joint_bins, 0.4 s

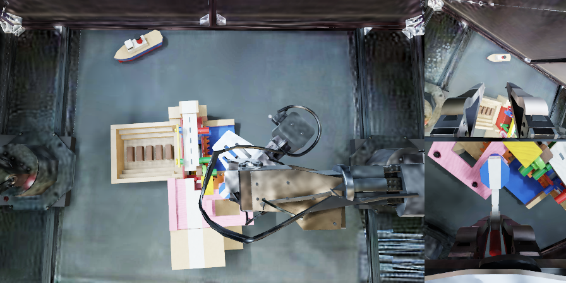R joints 2 12 -7 -9 93 137, 14 -78 199, 16 -17 -97, 69 72 -1, 13. L joints 59 -40 10 1 90 118, 196 361 394, 44 -24 -86, 39 -81 43, 32. Camera 0 1 699, 12 0 -99, 1 -100 0

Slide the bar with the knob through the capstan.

129 129 126 128 129 129 0 128 128 128 128 128 128 135
